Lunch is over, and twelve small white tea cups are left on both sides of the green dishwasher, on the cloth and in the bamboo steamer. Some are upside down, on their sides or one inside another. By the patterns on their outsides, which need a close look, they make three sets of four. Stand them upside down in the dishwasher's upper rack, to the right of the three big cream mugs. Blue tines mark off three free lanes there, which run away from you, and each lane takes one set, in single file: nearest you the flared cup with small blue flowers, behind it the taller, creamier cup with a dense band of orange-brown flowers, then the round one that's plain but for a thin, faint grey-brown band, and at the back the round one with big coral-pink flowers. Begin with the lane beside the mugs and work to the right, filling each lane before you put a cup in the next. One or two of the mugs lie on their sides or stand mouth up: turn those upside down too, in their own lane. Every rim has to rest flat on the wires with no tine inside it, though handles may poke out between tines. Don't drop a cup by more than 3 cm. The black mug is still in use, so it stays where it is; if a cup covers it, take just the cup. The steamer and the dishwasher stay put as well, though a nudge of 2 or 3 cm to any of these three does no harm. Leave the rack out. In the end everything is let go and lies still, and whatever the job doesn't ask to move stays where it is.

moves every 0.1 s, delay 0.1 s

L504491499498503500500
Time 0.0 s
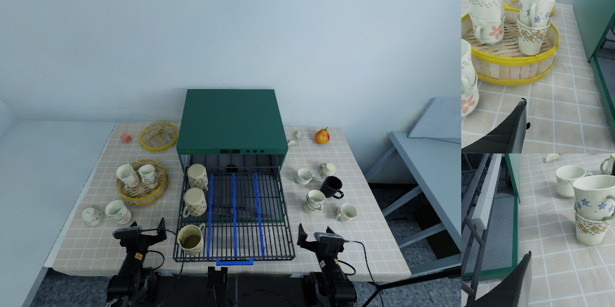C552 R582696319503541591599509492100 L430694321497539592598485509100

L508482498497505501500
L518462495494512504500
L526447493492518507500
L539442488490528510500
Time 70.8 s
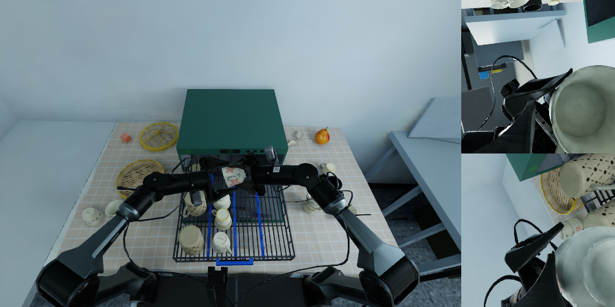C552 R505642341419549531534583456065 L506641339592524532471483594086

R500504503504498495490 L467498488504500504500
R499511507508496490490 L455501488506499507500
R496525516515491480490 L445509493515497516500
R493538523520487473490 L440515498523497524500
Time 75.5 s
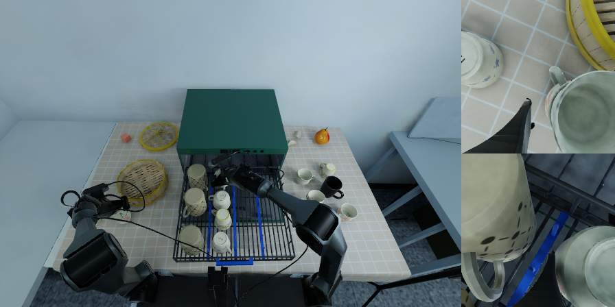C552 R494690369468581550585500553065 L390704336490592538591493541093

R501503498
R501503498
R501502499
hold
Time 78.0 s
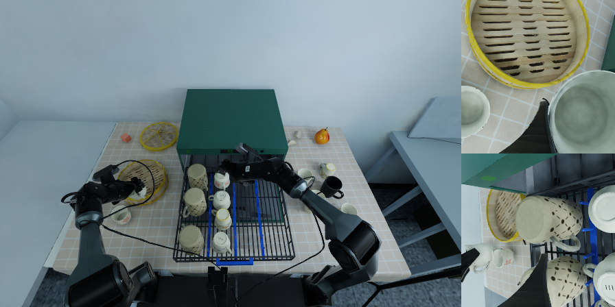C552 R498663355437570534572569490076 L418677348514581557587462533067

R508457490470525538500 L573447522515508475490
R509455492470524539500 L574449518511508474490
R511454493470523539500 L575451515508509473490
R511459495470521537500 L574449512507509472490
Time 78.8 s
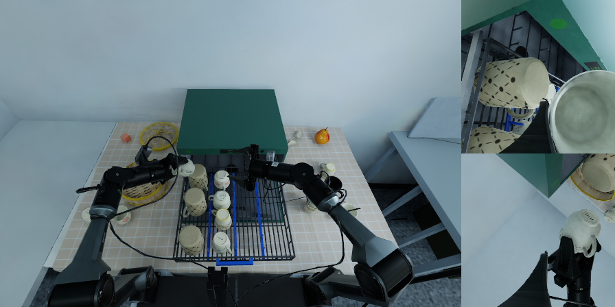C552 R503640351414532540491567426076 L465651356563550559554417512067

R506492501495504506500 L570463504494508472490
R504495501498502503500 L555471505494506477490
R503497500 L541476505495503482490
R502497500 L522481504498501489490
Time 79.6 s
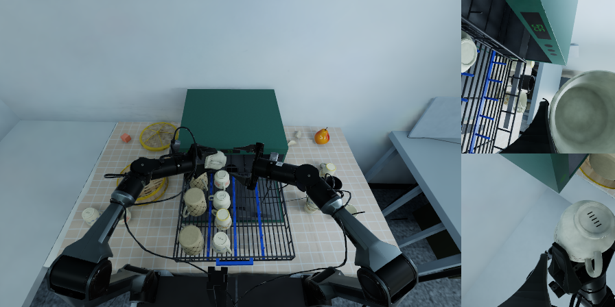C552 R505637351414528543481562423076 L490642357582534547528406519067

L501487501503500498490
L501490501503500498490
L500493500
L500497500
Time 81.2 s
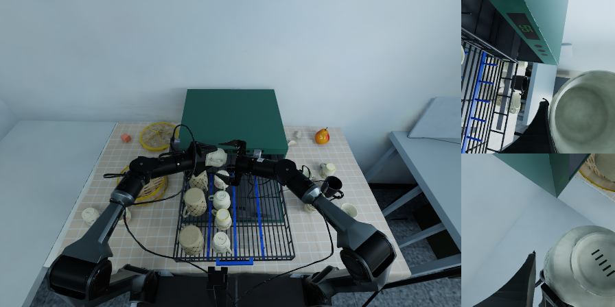C552 R492642356413530540485562423094 L491639357583530547525405516067

R497499504
R497499503
R497500502
R497500502
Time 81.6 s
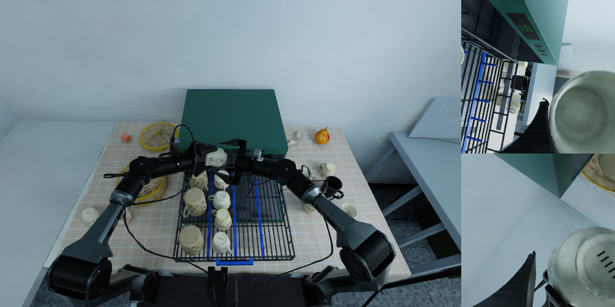C552 R492641357414529542484562423094 L491639357583530547525405516067

R496500502
R497500502
R498500502
hold
hold
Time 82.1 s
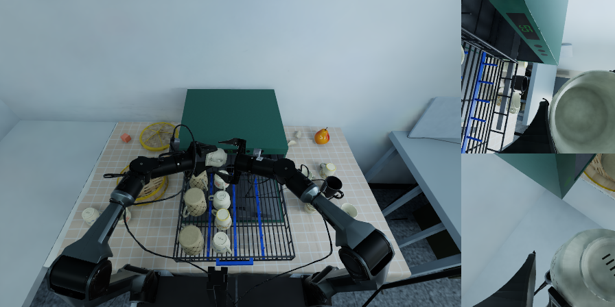C552 R492641358414529542483562423094 L491639357583530547525405516067

hold
R499500499500500500460
R500500499500500500460
R500500500500500500472
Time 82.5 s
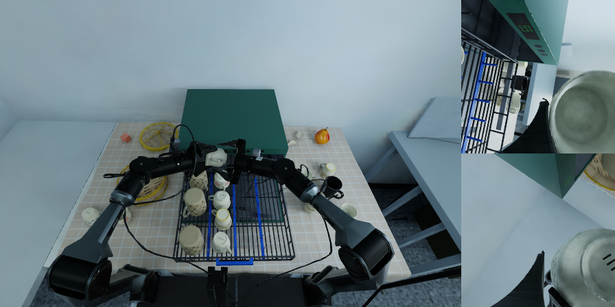C552 R491641358414529542483562423064 L491639357583530547525405516067

R500500500500500500489
R500501500500500500489
R501500500500500500489
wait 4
L500500500500500500522
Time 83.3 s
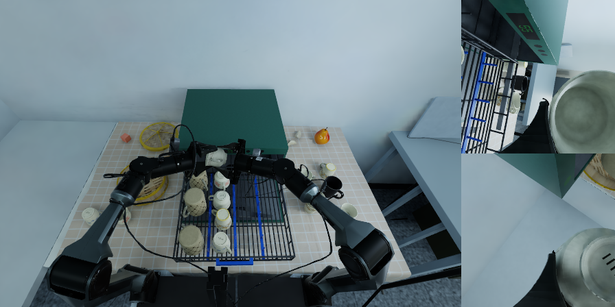C552 R491641358414529542483562423064 L491639357583530547525405516067

L500500500500500500522
L500500500499500500515
hold
hold
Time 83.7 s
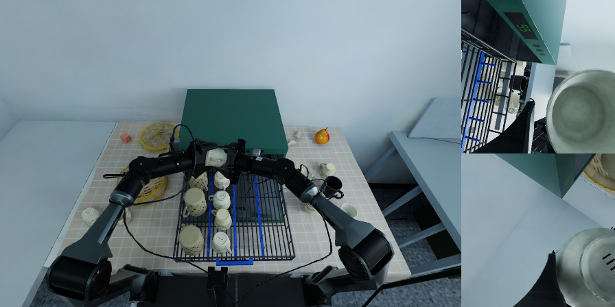C552 R491641358414529542483562423064 L491639357583530548525404516088

hold
hold
L493500493500500502500
L485499487500501503500
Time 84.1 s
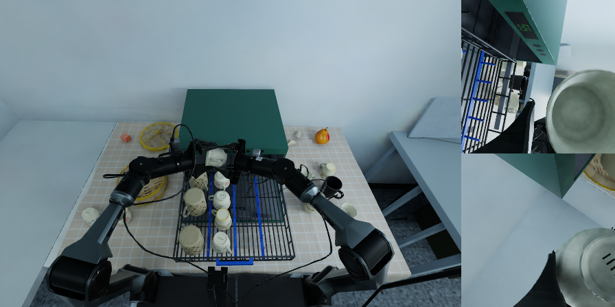C552 R491641358414529542483562423064 L490639357583530548525405517088

R502501493506496495490 L470499478501500505500
R504502486511493491490 L459503472500500508500
R508506482521489483490 L447519471499496516500
R512507481529487478490 L440533473498493522500
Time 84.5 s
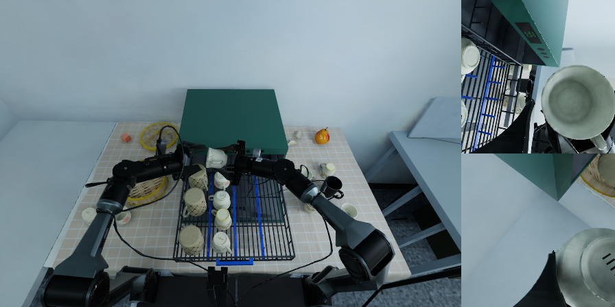C552 R492643356414532541490567426064 L479637352579533551530406515088

R516512483536484472490 L436548478496489527500
R518516486539483469490 L434556482494488529500
R520523489539482466490 L431559487492486530500
R521527490539481465490 L429559489491485530500
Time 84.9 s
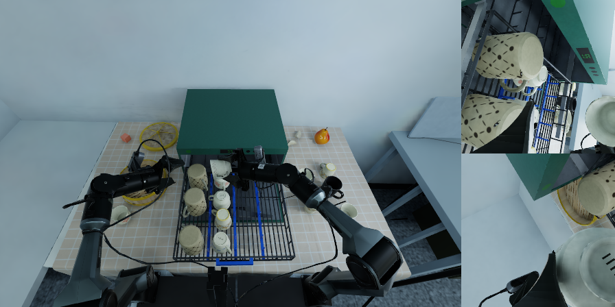C552 R496648351419544538526586455064 L458650346559555559553418523088

R523531493537480464490 L428560487488487528500
R525533495536479464490 L427560486485487527500
R527532498535477464490 L427558480484489527500
R528532499534476463490 L427556476483490527500
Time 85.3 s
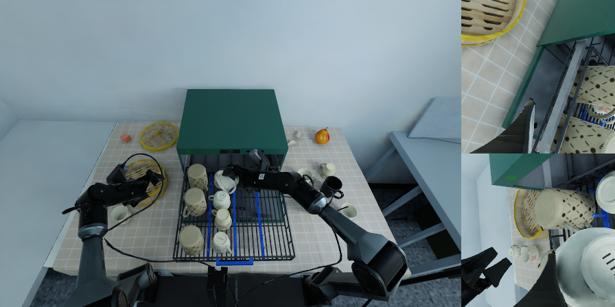C552 R505662348433562540569572503064 L432671342525578557571445544088

R528530500533475463490 L428553474482493527500
R529528500533474463490 L429551473482496526500
R527524501531473466490 L432548476482499525500
R524519503529473468490 L436546479482502524500
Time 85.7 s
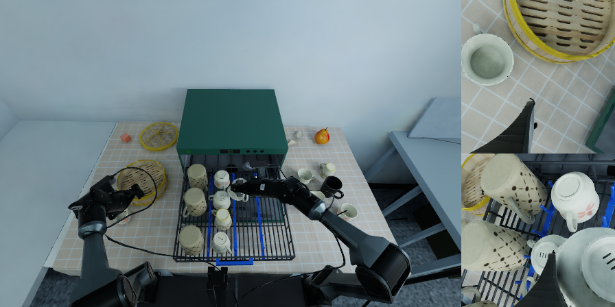C552 R514674346450575543584532544064 L409687334497591542579477556088

R517512503523479476490 L451538485485504519500
R511507503518484483490 L464530490489504513500
R505500504512491492490 L481519494493503507500
R501495504508495497490 L491511496496502503500
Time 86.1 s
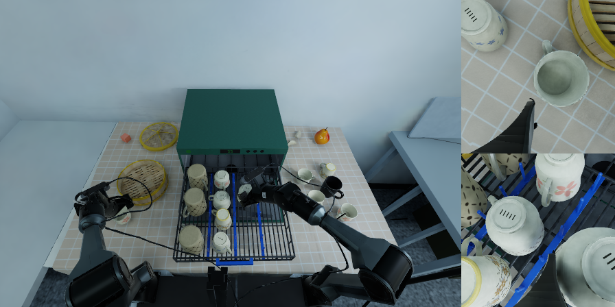C552 R519680345458578546578505563064 L396696331483593531583497555088

R499492504506498501490 L498507497
R499491504505499502490 L499506498
R498491504504499502490 L500506498
R498491504504500502490 L500506498
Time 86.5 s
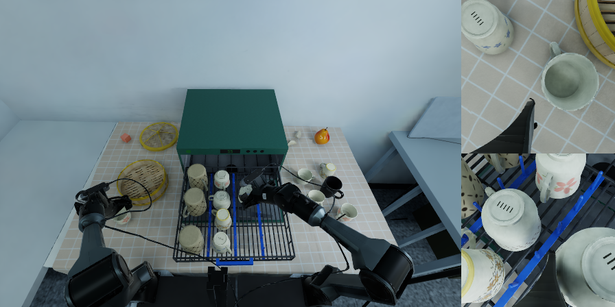C552 R519680345459578547576501565064 L395697331482594530584499555088

R498493503503500502490 L500504498
R499494503 L500503499
R499497502
hold
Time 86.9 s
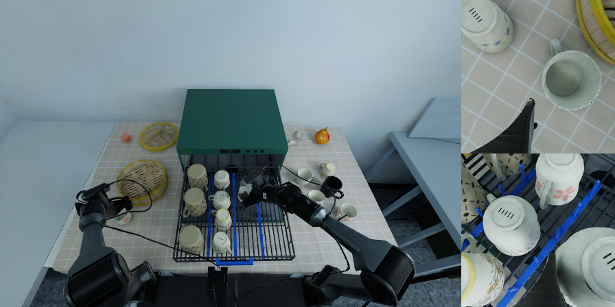C552 R519678346457576549576500565064 L395698331482594529584499554088

hold
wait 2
R501509502499501500490 L500507504
R502519504497502500490 L499514507500501500500
R502529502497502499490 L497527511501500500500
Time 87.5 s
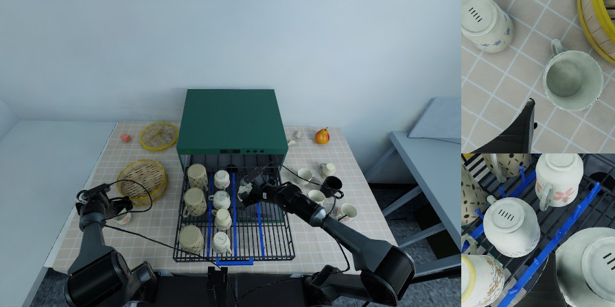C552 R519678347457576549576500565064 L395699331482594529584500554088

R503538501497502499490 L495535515502499499500
R503538500497501499490 L494536515
R502533500 L494532514
R500520499499499499490 L494522509502499501500
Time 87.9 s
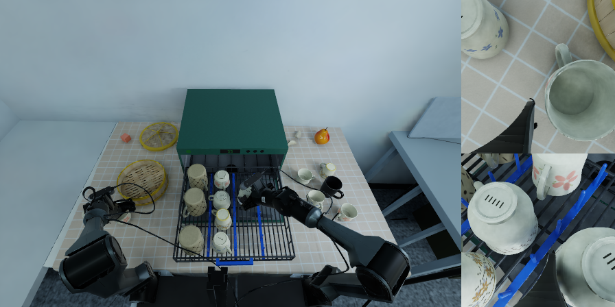C552 R519688347457576549576502564064 L392712335482594528584500555088

R499510497501498499490 L493514504
R499506497 L495506502
R500506497 L498502501
R501506498
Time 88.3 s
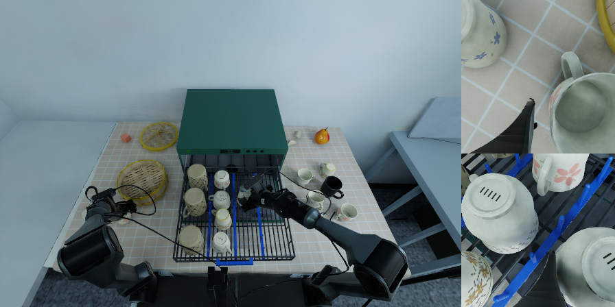C552 R519689347457575550576501565064 L391715336481594529584500554088

R501506498
R501506498
R502506498
R501505498
R501504498
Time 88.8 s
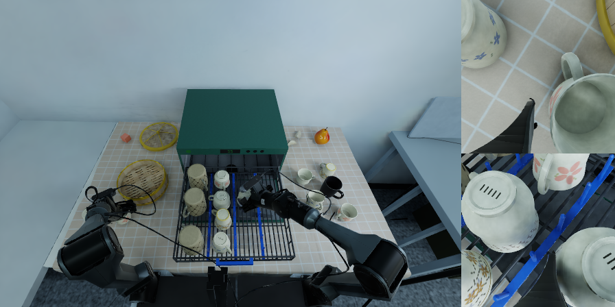C552 R519690347457576549576501565064 L391715336481594530584500555088

R500503499
R500502500
hold
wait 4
R500500500500500500514 L500500500499500500467
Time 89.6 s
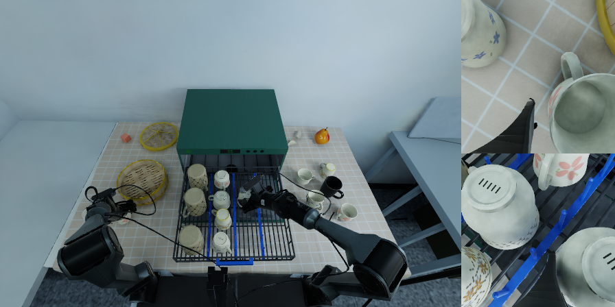C552 R519690346457576549576501565064 L391715336481594530584499555088

R500500500500500500512 L500500500499500500467
R500500500500500500508 L500500500499500500479
L500500500499500500489
L499500500499500500489
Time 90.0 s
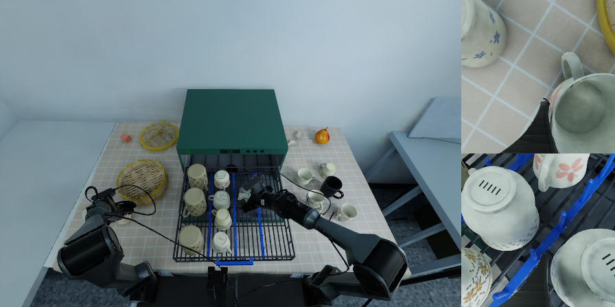C552 R519690347457576549576501565075 L391715336481594530583499555067

L499500500500500500489
R501491498
R502480497501500500500
R507467496498503503500 L500490502
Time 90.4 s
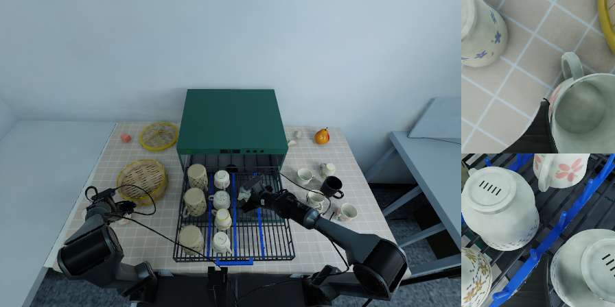C552 R519689346457576549575500566075 L391715336481594529583500556067

R512457494495507505500 L499480503501500501490
R512461493487514511500 L509464505504500499490
R511469493480521516500 L520452508508499497490
R507484494473527521500 L539444511512499491490
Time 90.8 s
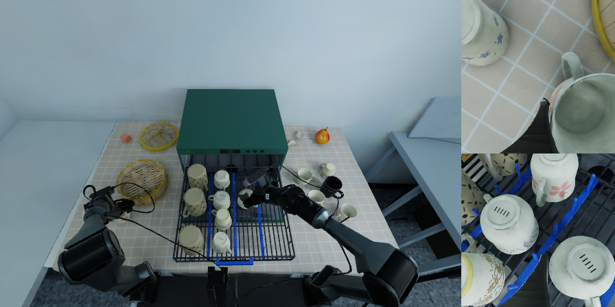C552 R521678345456576548580508560075 L392710336482594529583499555067

R504493495468530524500 L554443513515499485490
R500492496466531526500 L566444517517501481490
R497489497466531528500 L572445520518504478490
R495483498465530529500 L575447523517507477490
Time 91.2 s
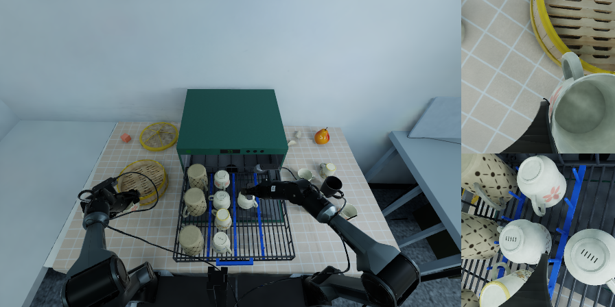C552 R522674345449577538586548518075 L411691340499590543582476552067

R494480499465529530500 L576447524517509476490
R492474500465527531500 L576446522516510476490
R491470501466526531500 L576445520515511476490
R491464503465524533500 L576447517512513475490
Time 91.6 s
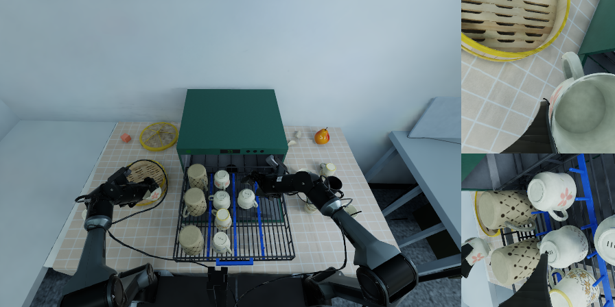C552 R520666346435569531563572471075 L435676347526580554577449538067

R492460505465523534500 L576449515510514474490
R494456506465521535500 L576447511508514474490
R496453506465519536500 L576446508507515474490
R498450508467516537500 L575444507506514473490
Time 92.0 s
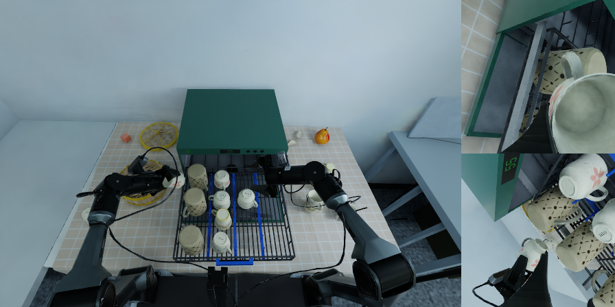C552 R519653349420552529522572434075 L459661350554565554565427522067

R499447509469514537500 L574443507506514473490
R500455507476509529500 L576446508503514472490
R502465504482506522500 L577448509501513472490
R502479501489502513500 L574460513497511475490
